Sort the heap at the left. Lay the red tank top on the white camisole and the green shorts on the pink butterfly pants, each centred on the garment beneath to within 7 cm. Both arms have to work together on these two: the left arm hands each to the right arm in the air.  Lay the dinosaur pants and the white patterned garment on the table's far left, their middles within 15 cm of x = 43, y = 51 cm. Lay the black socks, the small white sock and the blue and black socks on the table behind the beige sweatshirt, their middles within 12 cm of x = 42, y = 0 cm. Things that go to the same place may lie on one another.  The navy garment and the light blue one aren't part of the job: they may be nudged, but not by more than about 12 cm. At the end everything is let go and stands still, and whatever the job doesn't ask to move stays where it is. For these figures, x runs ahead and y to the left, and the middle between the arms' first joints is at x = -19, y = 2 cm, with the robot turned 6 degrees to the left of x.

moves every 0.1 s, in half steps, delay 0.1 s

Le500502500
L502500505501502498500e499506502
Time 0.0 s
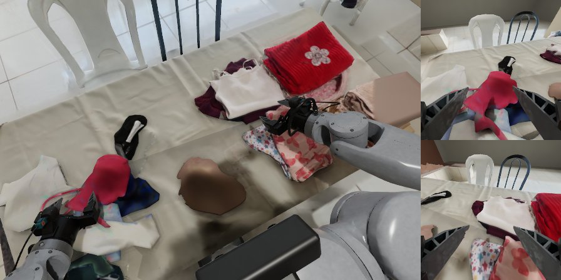C567 R545665348448557563576498565082e631600257 L410665280484558580598499520083e430603155

L504502511503504499500e498512504
L504504515504506500500e497516507
L508504521505508498500e496522509
L510506527506510496500e494526513
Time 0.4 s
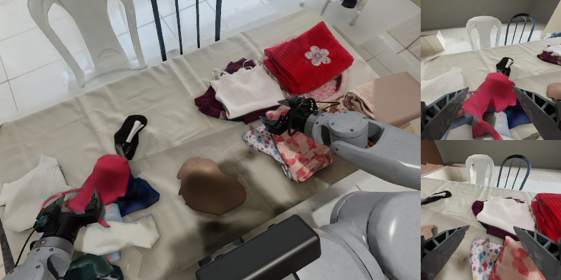C567 R545665348448557563576498565082e631600257 L411666282487557581599498517083e429606156

L513506530508514497500e492530516
L515506534508516497500e491534520
L518506537507518499500e488536525
L523506541507520499500e486538531
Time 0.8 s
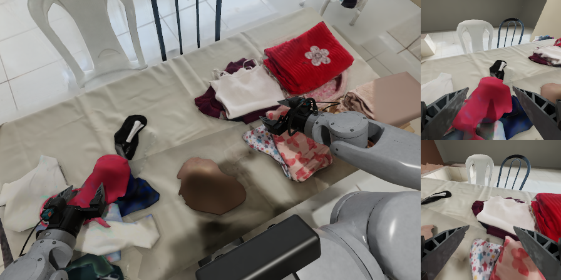C567 R545665348448557563576498565082e631600257 L414667288497553585600495506083e428612159

L527508546507522499500e484538534
L531508547507526499500e481536540
L534508546506528501500e480534544
L533508544505530504500e478530547
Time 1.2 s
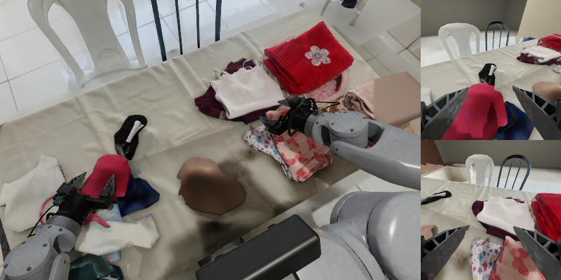C567 R545665348448557563576498565082e631600257 L421669297513549586599495488083e424619166

L536510541502532505500e476526553
L534512540499532506500e474520556
L531514537498534508500e473516558
L528516531498534510500e472510560
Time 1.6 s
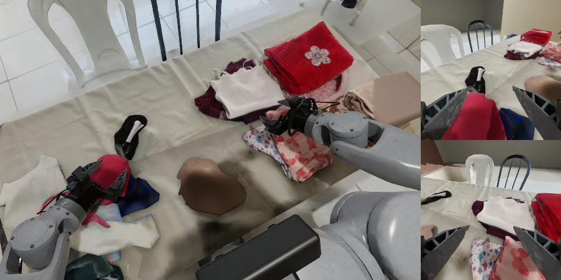C567 R545665348448557563576498565082e631600257 L429672304531549581594498465083e420624176

L521516525495534511500e472504560
L514518517491534514500e472496560
L502518514490532517500e472490560
L494518508489532519500e473484558
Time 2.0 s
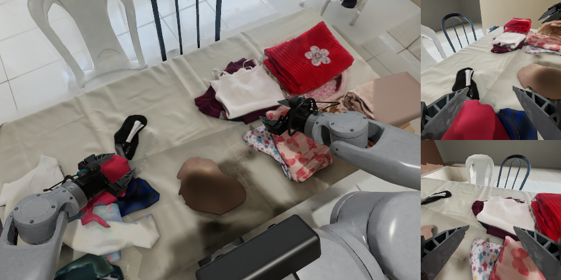C567 R545665348448557563576498565082e631600257 L434676308546557568582503443083e415624188

L484516501486530520500e475480554
L470514497484526521500e476476551
L461512493484524521500e478472547
L452508489484520521500e480468544
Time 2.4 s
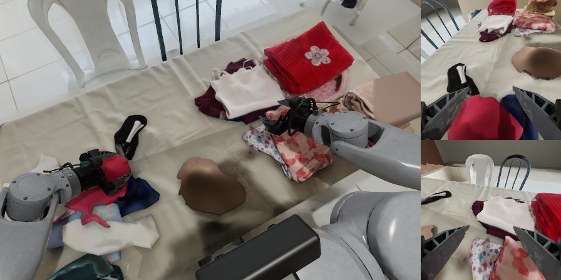C567 R545665348448557563576498565082e631600257 L431680307550570551567506426083e410621198

L445504486481518522500e481466537
L440500483481516522500e484466534
L440494483484512519500e487466529
L442492482485508517500e489468524
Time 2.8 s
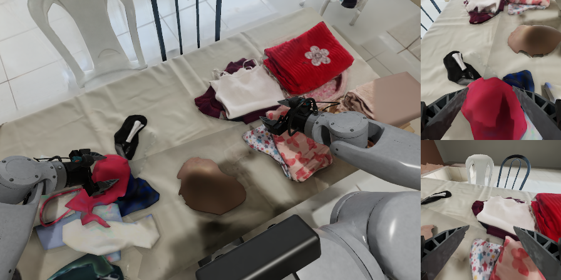C567 R545665348448557563576498565082e631600257 L421682303545583534556504417083e406614206

L439490479485506517500e491470520
L443486480486506516500e492472518
L450486484487504514500e493476515
L459488488490502511500e495480511
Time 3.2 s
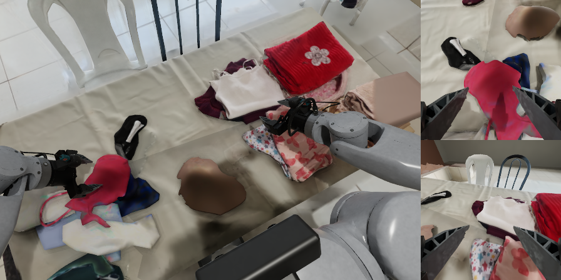C567 R545665348448557563576498565082e631600257 L410680298536590523551502414083e404609209

L473492492494500508500e497486507
L485496495e498492504
L493498497e499496502
L495500496
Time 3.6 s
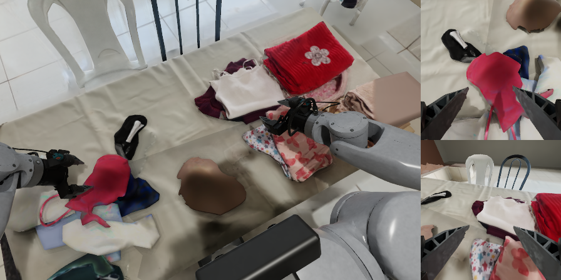C567 R545665348448557563576498565082e631600257 L405678297532593520550501414083e404606211

hold
hold
hold
hold
L502508501497510501460
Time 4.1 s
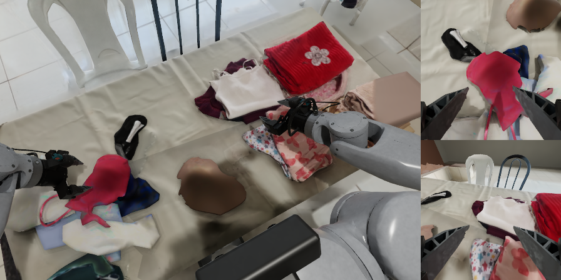C567 R545665348448557563576498565082e631600257 L405678297532593520551501414083e404606211

L503514503497520503460
L507526510497536507473
L508534512498546510492
L511540514498552510500
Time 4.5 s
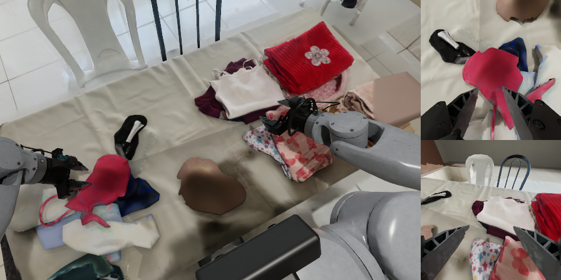C567 R545665348448557563576498565082e631600257 L405682297531594512533501406043e404607216

L511542514498554510500e510498560
L515546511497542507500e510496551
L512548508497530507500
L510542502498516504500
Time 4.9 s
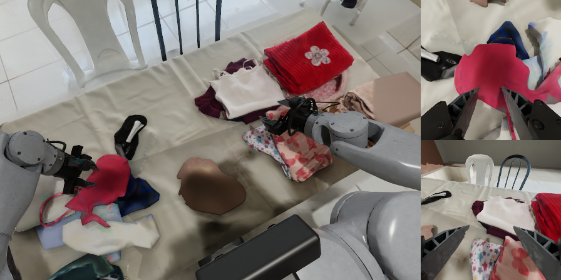C567 R545665348448557563576498565082e631600257 L407691299527596500500500400043e406608226

L511534501
L504526500
L504522500
L504516500e501494507
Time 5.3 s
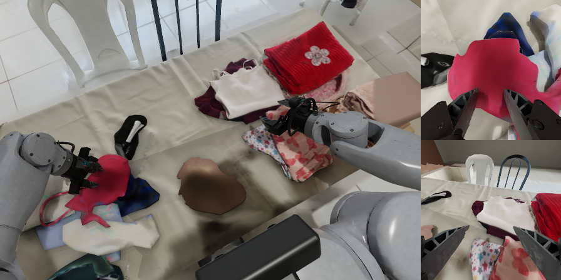C567 R545665348448557563576498565082e631600257 L408696299527596499496500400043e407610228

L503512497e499492506
L502508496
L504508495
L504508495
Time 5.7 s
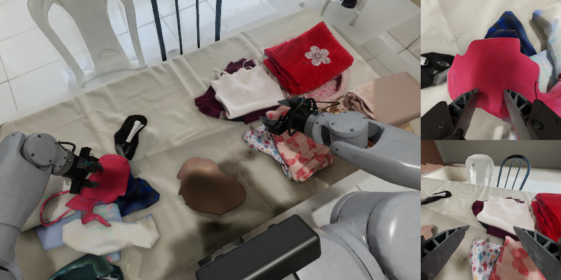C567 R545665348448557563576498565082e631600257 L408697300527596499496500400042e407609229

L504508495
L504508495
L504508495
L504508495
L504508495
L504508495
L504508495
L503508495
L503506495499500502460
L504502495499500502460
L503504495497500501471
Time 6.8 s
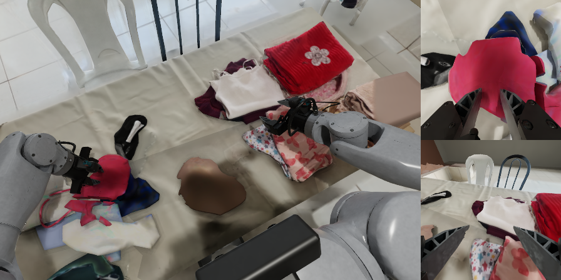C567 R545665348448557563576498565082e631600257 L409697300526596500496501400027e407609229

L501504494497502501476
L500504496497502501476
L500504496498500499476
L500500496
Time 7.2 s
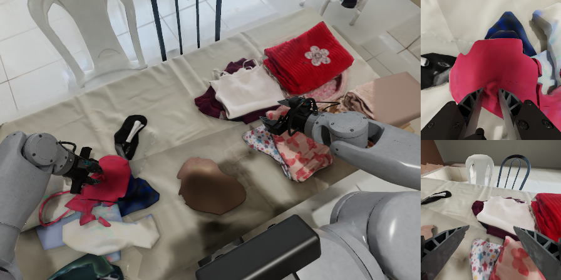C567 R545665348448557563576498565082e631600257 L409697300526596499496500400025e407608229

L500496496
L502476496e494476499
L500458500e491466496
L496452505
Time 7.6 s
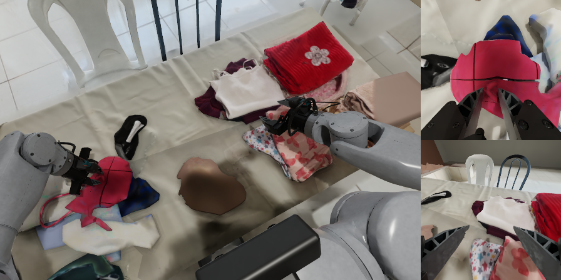C567 R545665348448557563576498565082e631600257 L409694299527596498496499400025e406607229

L498456504
L501474503
L502486505
L503494503
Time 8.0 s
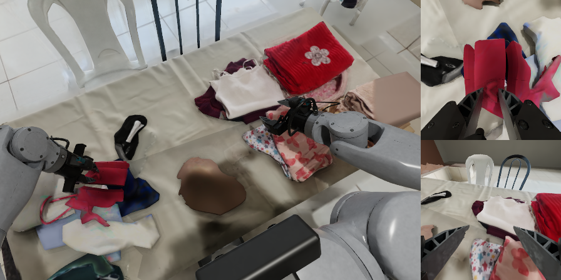C567 R545665348448557563576498565082e631600257 L409688299526596498496499400025e405603228

L503496503
L500496504
L500496504
L501496503
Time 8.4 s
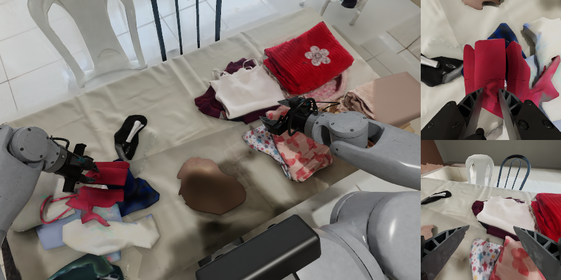C567 R545665348448557563576498565082e631600257 L409688299526596498496499400025e405603227

hold
hold
hold
hold
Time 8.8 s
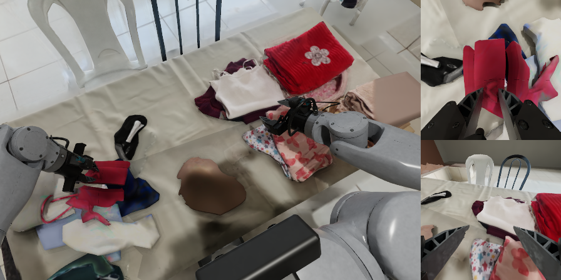C567 R545665348448557563576498565082e631600257 L409687299527596499496500400025e405603227

hold
hold
hold
R493496497509492500500 L502478501
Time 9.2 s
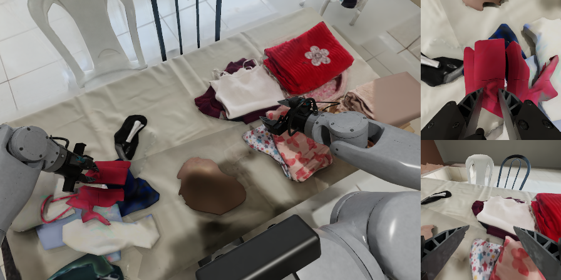C567 R545665348448557563576498565082e631600257 L409687299527596499496500400025e405602227

R483490494519484498500 L504456502
R473490487528474497500 L515422511503496495490
R464486483535466496500 L526400514501490487490
R461486480540462494500 L541390521503488484490e494452493
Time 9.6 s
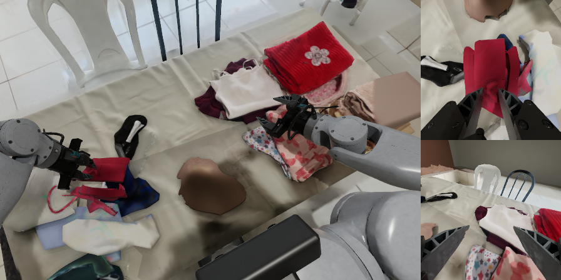C567 R539661346437545563563482575082e631599258 L412674300531595499500499400025e404598226

R458484481543460493500 L549390523506486483490e495450496
R458484481543458493500 L567410527503486484490
R458484481545458494500 L586428533503488484490
R457484482544460496500 L607452541503490484490
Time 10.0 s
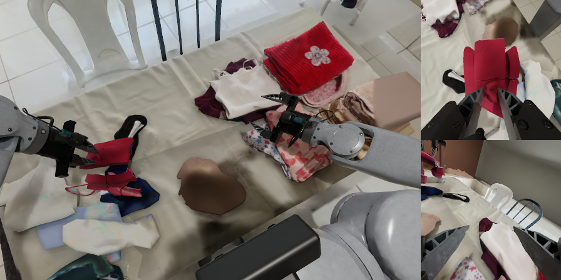C567 R531657343422530556541457580082e631598263 L424657305542591505510500400025e404592226

R455480483544460496500 L614462544503490484490
R454478485545458494500 L618470541501490483490e508486530
R454478485546458495500 L618472539503490484490e510486531
R456478486546458495500 L607476536501490487490
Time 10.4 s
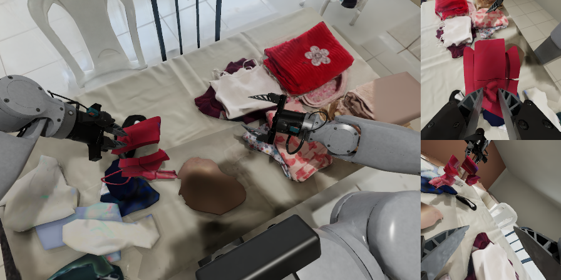C567 R523653339409517538517431570082e629597273 L447648314553584511520501402025e405591230

R455478483546458495500 L604478533502492486490
R454476485546458495500 L580482526501494487490
R452476484546458495500 L556490517500496491490
R452476484546458495500 L526496510
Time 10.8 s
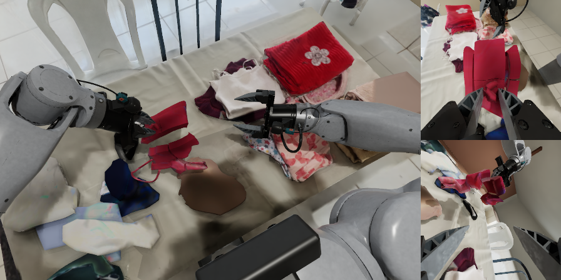C567 R514648335402511514497411545082e624594285 L464644320559579515526499403025e407591235

R453478483546456495500 L513500501
R456478486545460494500
R458478487542462495500
R467480489532470497500
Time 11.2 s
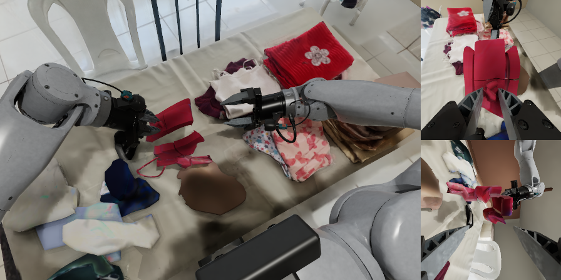C567 R505644331402514489485402511082e617590297 L466643320560579516526499404025e407591236

R477486494523480498500
R488494497510490498500
R493496501
hold
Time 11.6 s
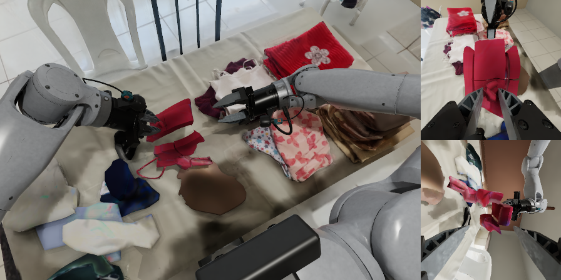C567 R502642330404517479483402497082e613587302 L467643320560579516526499404025e407591236

hold
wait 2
R478496494503500495500
R459492490502500490500
R433490478505498489500
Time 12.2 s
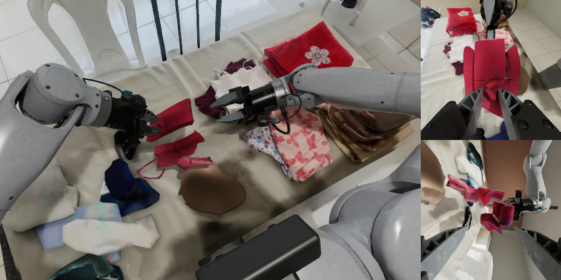C567 R499642330404520480480402497082e612586303 L467643320560579516526499404025e407591236

R418498473506498487500
R416506468502496492500
R418514467
R437522471
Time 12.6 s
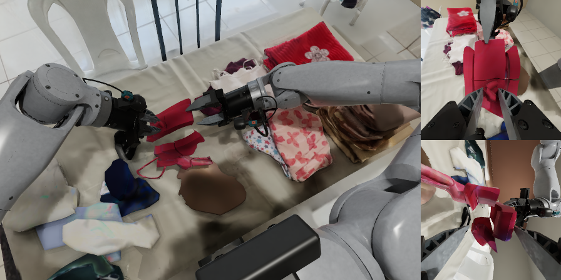C567 R484642327405526481474404494082e604583310 L467643320560579516526499404025e407591236

R450520475
R475512488
R490508493
R501504498
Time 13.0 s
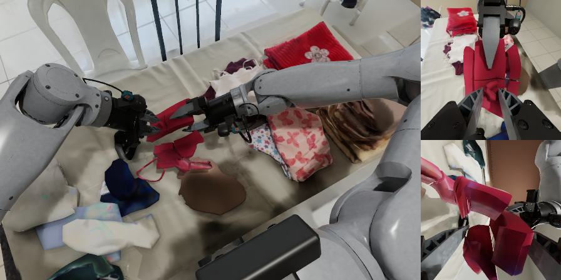C567 R476644323406527480474404494082e597582315 L467643320560579516526499404025e407591236

hold
hold
hold
R500502500500500500460
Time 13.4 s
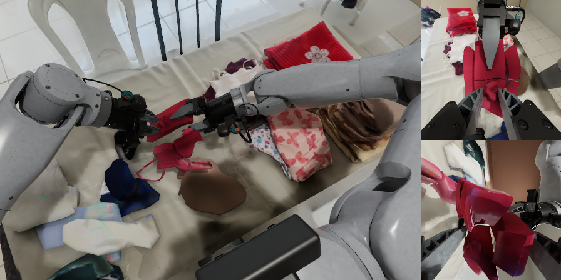C567 R475645323406527480474404494082e596582315 L467643320560579516526499404025e407591236

R500502500500500500460
R500500500500500500460
R500500500500500500460
R500502500501500498462
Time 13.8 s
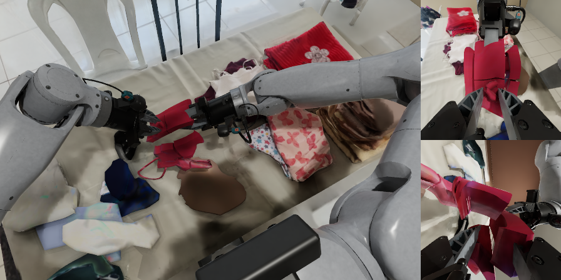C567 R475644323406527479474404494037e596582315 L467644320560579516526499404025e407591236

R500502500501500498467
R500502500500500500467
R500502500500500500467
hold
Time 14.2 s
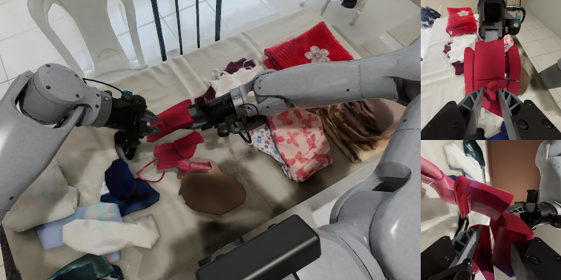C567 R475645323406527480474404494034e596582315 L467644320560579516526499404025e407591236

hold
hold
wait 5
L500500500500500500516
L500500500500500500516
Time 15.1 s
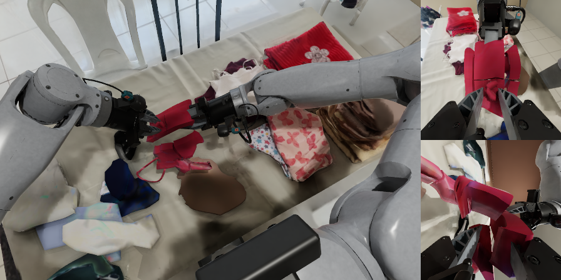C567 R475645323406527480474404494034e596582315 L467644320560579516526499404025e407591236

L500500500500500500514
R500494500
R500494500
R500494500
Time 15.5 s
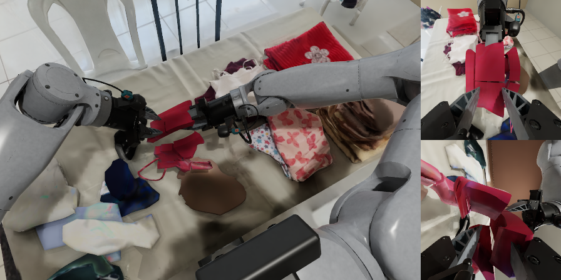C567 R476645323406528480473404494034e596582315 L467643320560578516526499404039e407591236

R499496502
R499496502
hold
L478492494
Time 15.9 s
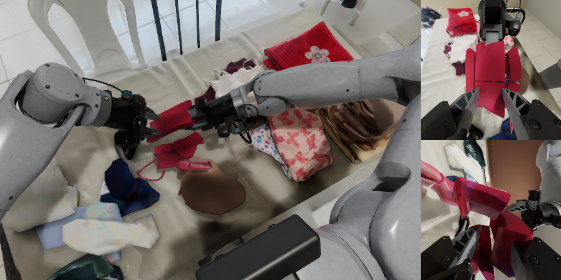C567 R476645323406527479473404494034e596582315 L467643320560578516526499404039e407591236

L459480488
R518500519501508498490 L427478466500498504500
R534500536499516497490 L410484443499498506500
R562500562497528497490 L415508417498496508500
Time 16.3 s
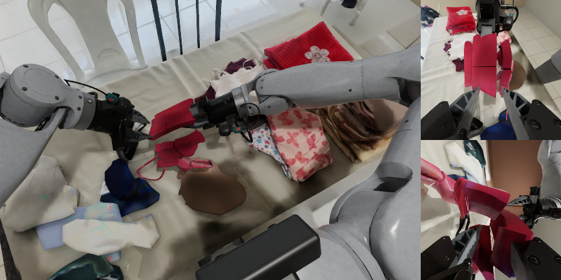C567 R477645325406528482473404495034e599583313 L458640315559579515525499403039e405590230

R582500580498536495490 L428530403497496512500
R595498595498540495490 L436542391497498512500
R596496597498542495490 L438542392497498512500
R598496598498544495490 L439542390495496511500
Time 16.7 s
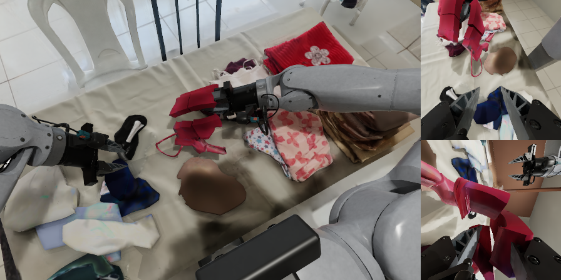C567 R493645341406532505468405504034e612585303 L443646296552584514527500404039e402589211

R599496596500544496490 L440542391495496511500
R599496596500542496490 L439544390495496511500
R599496596498542495490 L440546391495498511500
R598502598498542495490 L443548390495498511500
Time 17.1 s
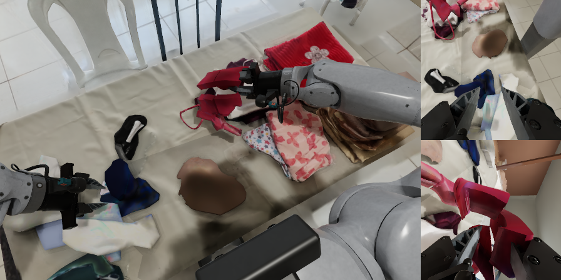C567 R513646360413537532466407515034e621591292 L431655274544589512528500404039e405590190

R597508596500542496490 L448550390495496511500
R592538587498542495490 L452556390495496511500
R585564579498542495490 L456560391495496511500
R567586560497530492490 L459564393495496511500
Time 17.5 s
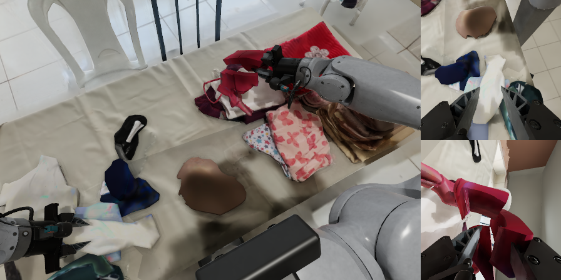C567 R532649379427539556470408525034e623593288 L420666253536593510528500404039e412590173

R550588543497516492490 L462566392496496509500
R539582534498506495490 L465564395496496509500
R533578529 L467562401496494509500
R524576520496498494490 L475546425497496507500
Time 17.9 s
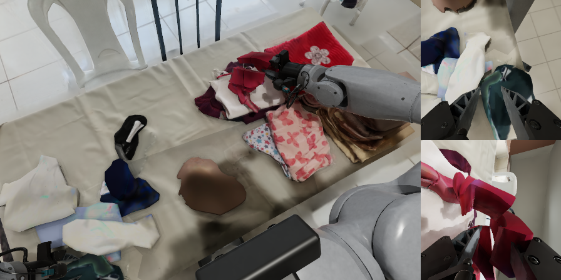C567 R542663389435540565472408529034e618590296 L412679233528596509529500404039e420588162

R516574512496498494490 L484532444496496505500
R507568503 L492516474
R502564496 L496506489
R499556493
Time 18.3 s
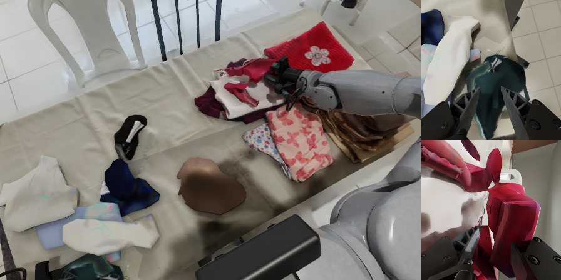C567 R545674393436541565471409529034e611590304 L409684224525597507531499405039e424587158

R499552493
R498538490
R500530485495498496490
R501520487
